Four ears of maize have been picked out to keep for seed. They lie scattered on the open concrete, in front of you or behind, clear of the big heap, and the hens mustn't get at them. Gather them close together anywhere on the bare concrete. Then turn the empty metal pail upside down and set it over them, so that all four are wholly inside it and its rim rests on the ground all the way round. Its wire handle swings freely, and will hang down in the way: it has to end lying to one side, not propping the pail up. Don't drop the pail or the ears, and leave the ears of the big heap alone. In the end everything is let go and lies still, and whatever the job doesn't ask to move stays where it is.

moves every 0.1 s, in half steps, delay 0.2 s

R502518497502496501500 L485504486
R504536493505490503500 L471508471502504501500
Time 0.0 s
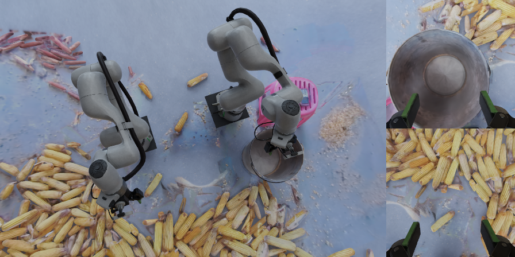C579 R428784214515586452406497466086e392744361 L609791279515590460405502469086e545743412

R508560491509484505500 L451514450503506502500
R509574485508478507500 L436518431503506502500
R511576481508476507500 L431520424503506502500
R511580478509476508500 L429522420504506505500
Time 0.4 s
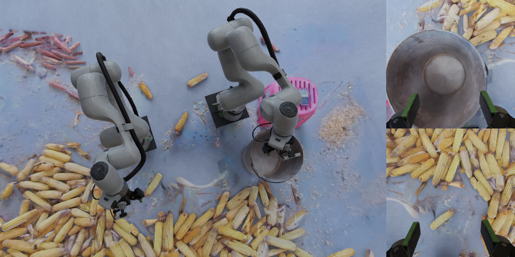C579 R429792214516589457408497460086e391742358 L603793275515591461404503472086e546741410

R509582477509474508500 L428520417504506505500
R509584477509474508500 L426516414504506505500
R505564480508480507500 L443508428504504505500
R505566480507478509500 L441508427504504505500
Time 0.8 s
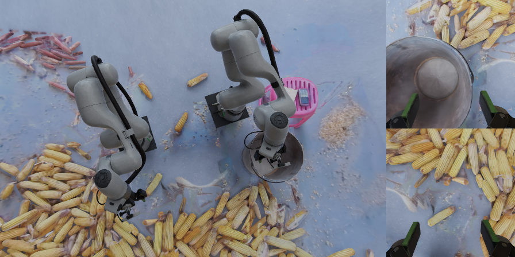C579 R431803212517591463413497452086e390737353 L595796267513591462403504476086e550736406

R505568480507478509500 L439510424504504505500
R507580481507474509500 L429512416504506505500
R505564484506480506500 L440510429501504505500
R505568487508478507500 L439512426503504507500
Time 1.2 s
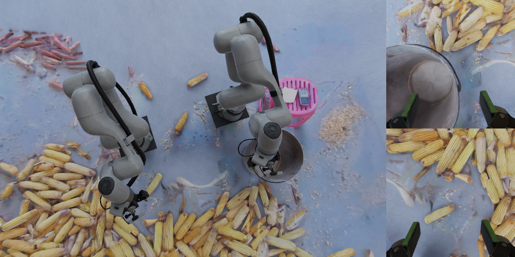C579 R432813211518593469418497443086e390732345 L587799259512592463402504479086e553730399

R505570487507478509500 L436514424503504507500
R504580489507474509500 L426514418503506507500
R503566488505478508500 L437510430501504505500
R502570492508478507500 L433514429504504505500
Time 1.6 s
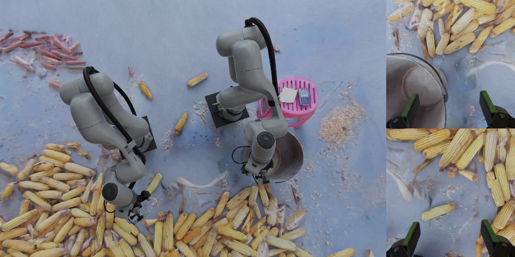C579 R433825210517595476424497435086e390726335 L578801250510593465402504483086e555725390

R502572492508476507500 L431516428504504505500
R503580495508474510500 L421520422504506505500
R501564494507478509500 L434516435501504505500
R500568496507478509500 L430520435503504507500
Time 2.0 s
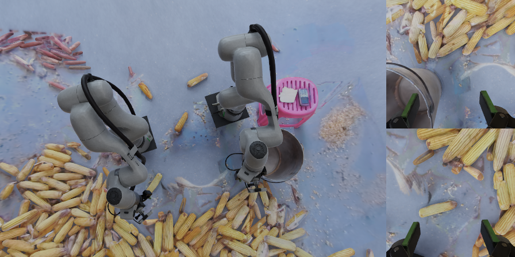C579 R434835211517597482431498427086e392722325 L569804242509594467401504487086e557721381

R501572498507476509500 L426522437503504507500
R500580500509474508500 L416526433504506505500
R500566500506478506500 L429520443504504505500
R499556497506478506500 L428526445504506505500
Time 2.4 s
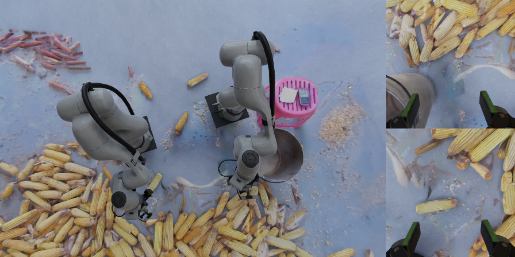C579 R434844212515598488438499421086e395720317 L562807236507595468401504490086e558719373

R499548497504474505500 L427528447504506505500
R501544498502472504500 L418534446502508504500
R501532494502478501500 L432528454503506502500
R502526492500476500500 L428532461503506502500
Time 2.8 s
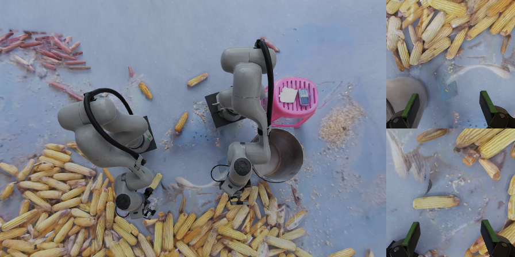C579 R434853214512599493448500415086e398718308 L552812231504595470400502494086e558718364

R502524492500474500500 L423536465503508502500
R504522493500470500500 L414542469503508502500
R502516492501478498500 L429532474503506502500
R502516492501476498500 L429536483503508502500
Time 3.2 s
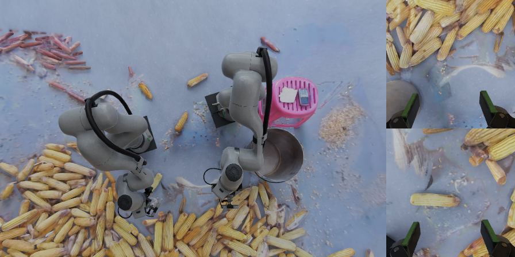C579 R434858215512599496460501408086e399718303 L540818228502596473400502499086e559717356

R502518492498474499500 L426540491504508500500
R502522492498470499500 L419548498504510500500
R502518492498478499500 L432538497502506501500
R501520494500476500500 L433540507502506501500
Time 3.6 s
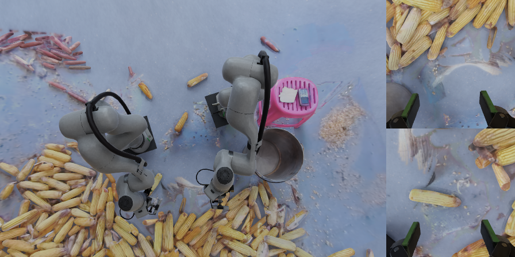C579 R434860216512599498470502405086e400718300 L532824229501597476400502504086e559717351

R501520494500474500500 L435542515502508501500
R503522495500470500500 L431550526504508500500
R502516492498478499500 L443540522502506501500
R502518492498476499500 L446544531502506501500
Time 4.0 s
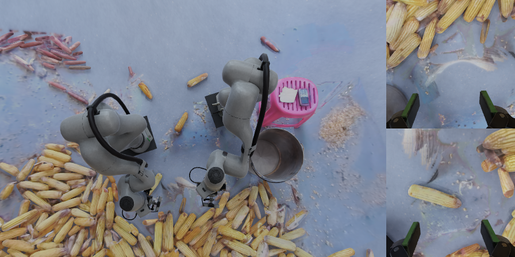C579 R435864218511599501483503401086e402718297 L522831232500598479400501509086e559718347

R500520493500474500500 L451546538502506501500
R501522494500470500500 L447552550503508499500
R501518491500478500500 L456540542500506500500
R501518491498476499500 L456540546500506500500
